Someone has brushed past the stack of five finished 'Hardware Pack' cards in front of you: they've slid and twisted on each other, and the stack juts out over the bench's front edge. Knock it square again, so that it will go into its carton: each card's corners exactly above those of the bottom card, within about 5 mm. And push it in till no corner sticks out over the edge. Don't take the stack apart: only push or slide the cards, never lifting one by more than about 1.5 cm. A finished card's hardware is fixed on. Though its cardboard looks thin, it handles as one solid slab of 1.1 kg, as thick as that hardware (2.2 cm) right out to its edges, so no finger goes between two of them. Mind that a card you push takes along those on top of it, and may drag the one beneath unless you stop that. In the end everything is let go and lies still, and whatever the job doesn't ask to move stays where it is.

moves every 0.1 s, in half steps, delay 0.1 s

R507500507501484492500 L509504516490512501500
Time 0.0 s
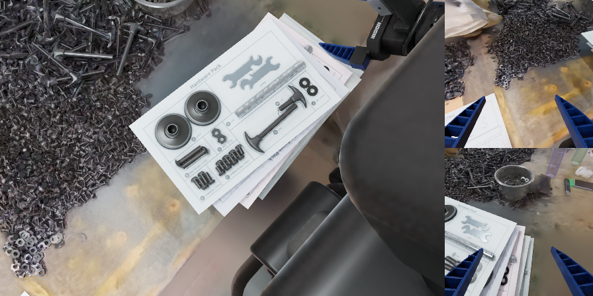C581 R552702343428558537545498590102e640634267 L430703208465556575590500543102e519661165

R515500516504466483500 L519508534483524502500
R525500537509442471500 L535516560471542504500e466478458
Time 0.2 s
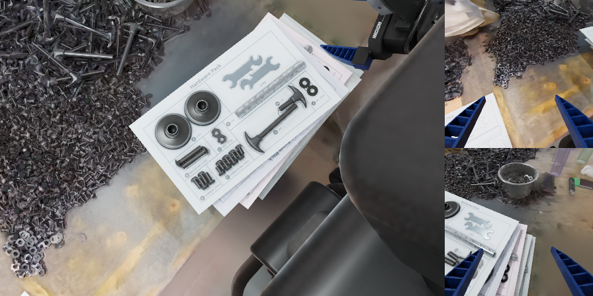C581 R552702343427561531537497593102e642632272 L432704210468559574593502538102e518661164

R533504543509426462500 L542524578461552505500e446472451
R536506556511420458500 L550536584459556505500
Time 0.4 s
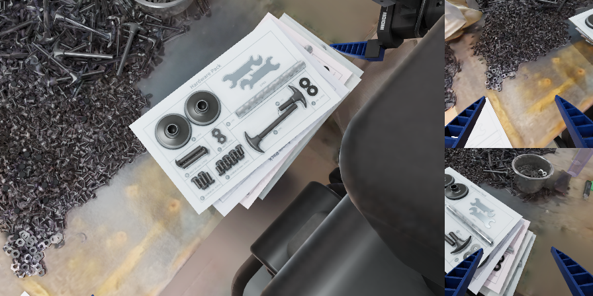C581 R555703345429568516514492599102e644628286 L435706216479567571597507523102e514659160

R535512557511420458500 L547542586461556505500
R531528556511424461500 L544546589464552505500e402492501
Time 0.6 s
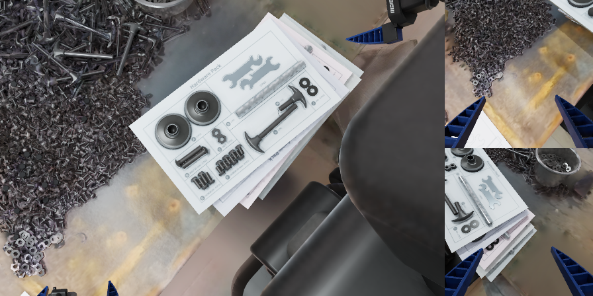C581 R559704349438578498483489598102e643624303 L440710224491577563599510502102e507657158

R528542550508426464500 L543548588464550505500e393490512
R520570538506436468500 L549556585466550504500
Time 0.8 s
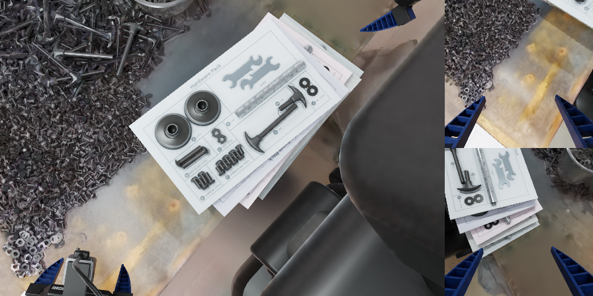C581 R563708354452586485455490589102e636622317 L444715233500585553598510484102e498657159

R512588535507444472500 L547558589469546504500
R497610508503460479500 L546562591471542504500e413510583
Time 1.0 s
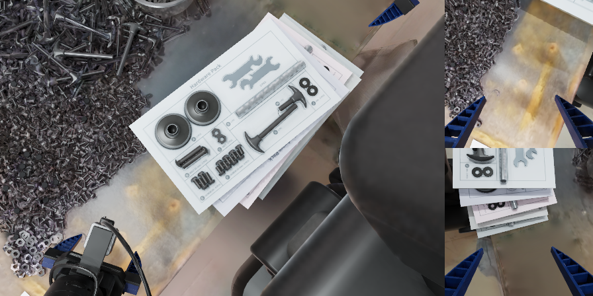C581 R566716358466592478435494576102e628624326 L449721241507591541594508466102e488658164

R482618495501472486500 L550564592476538503500e419506593
R477608477499484493500 L550570587479532503500
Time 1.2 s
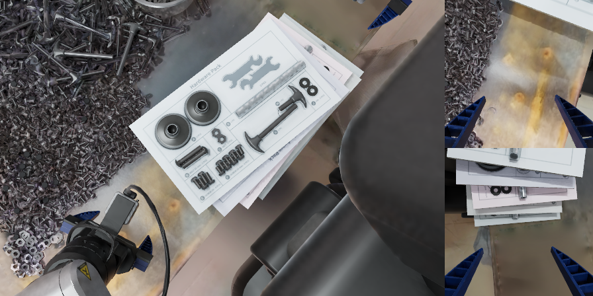C581 R566727359476594476425498567102e620630329 L454728250511594531588505453102e481660173

R474592477500494497500 L558572590481528503500
R480568480 L552558574487518501500
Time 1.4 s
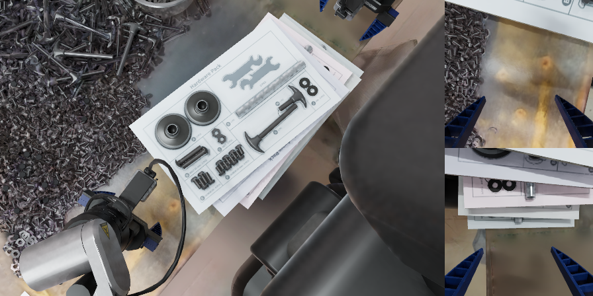C581 R565738357480595475422500563102e614637329 L459736258513597523583502444102e476661183

R483550481 L542542556494508500500e485502559
R491524492 L520522528e483494523
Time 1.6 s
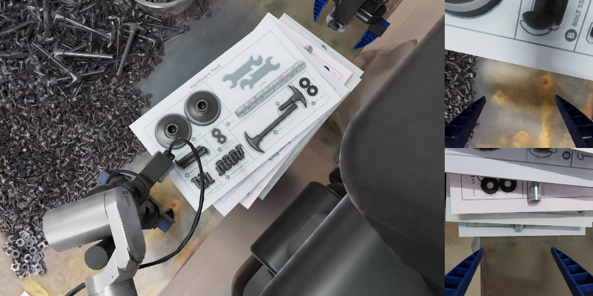C581 R563744355480595475422500563102e611640328 L464741265514597519580500440102e476663191

R496508496 L507506507
hold
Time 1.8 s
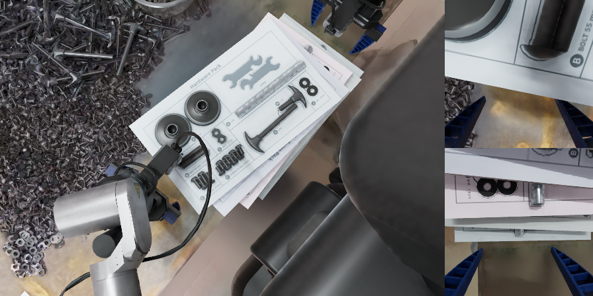C581 R562746354480595475422500563102e610642328 L466743267514597518579500439102e475662194

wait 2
R493504498 L508502506
R489508496 L519506515
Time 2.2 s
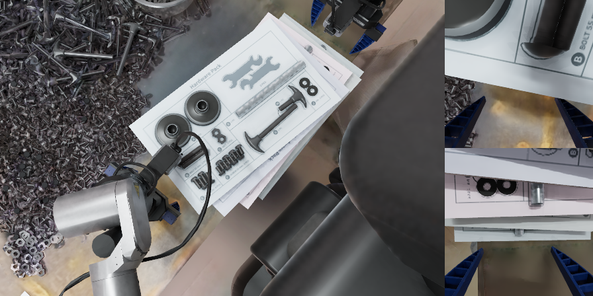C581 R562746354480595475422500563102e610642328 L466743267514597518579500439102e475662194

R488506492 L532504517
R492502491 L536502513e494496502
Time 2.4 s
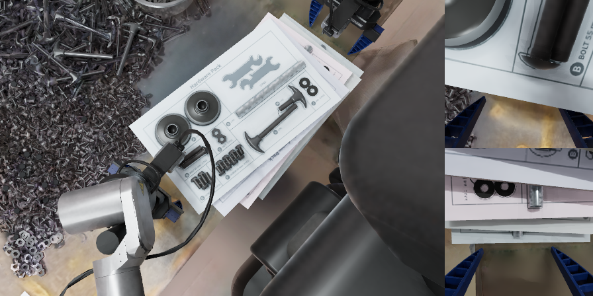C581 R561747354480595475422500563102e609642327 L467743269513598518580500440102e475663195

R492500491 L541500504e492494494
R495502491 L538498498
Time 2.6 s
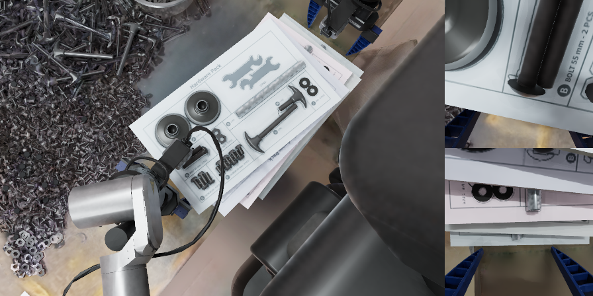C581 R560747353480595475422500563102e609642327 L471744270513597518580500440102e475663195

R495502491 L547496499
R496502493 L554496498
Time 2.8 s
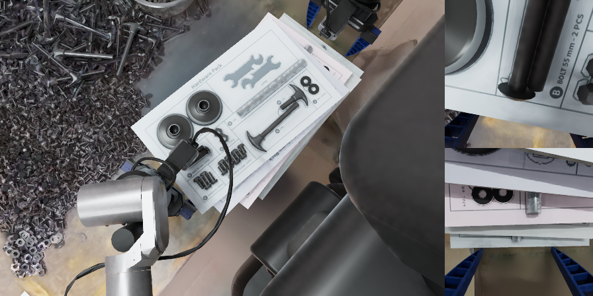C581 R560747353480595475422500563102e609642327 L474743269512598517580501440102e475662194

R496502493 L555496499e502500490
R496502493 L554496500e496498493
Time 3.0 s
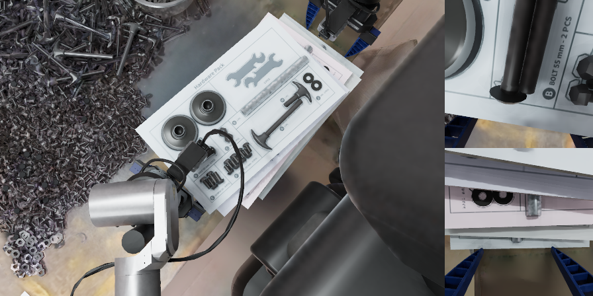C581 R559747352480595475422500563102e609643327 L479743269513598517580500440102e476663193

R496500493 L548496506
R496500490 L547494514
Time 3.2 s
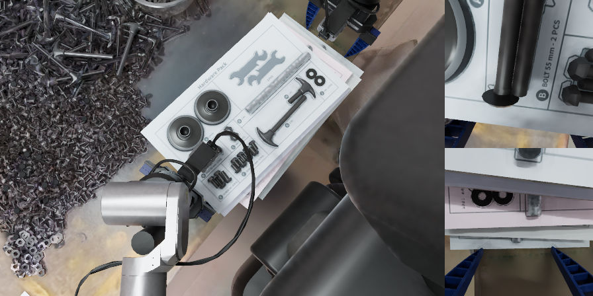C581 R559747352480595475422500563102e609643327 L483743268513598517580500440102e476663193

R496500490 L553494517
R495500491 L560492522504504496500e500502516
